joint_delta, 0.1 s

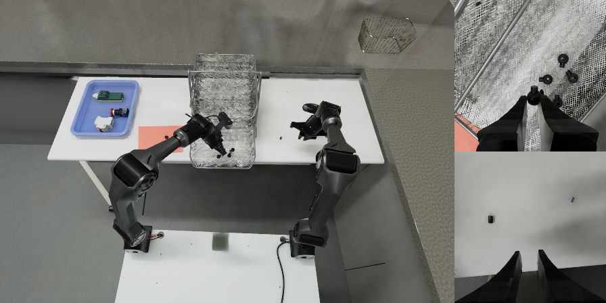R joints -9 112 -84 11 61 -4, 407 -332 84, 13 13 -98, -18 -97 -15, 17. L joints -38 107 -83 2 50 14, 349 27 120, 29 -18 -94, -78 -62 -13, 14. Camera -161 -27 978, 48 1 -88, 3 -100 0

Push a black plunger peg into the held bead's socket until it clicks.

R468608344419539660499 L538586417456643616486
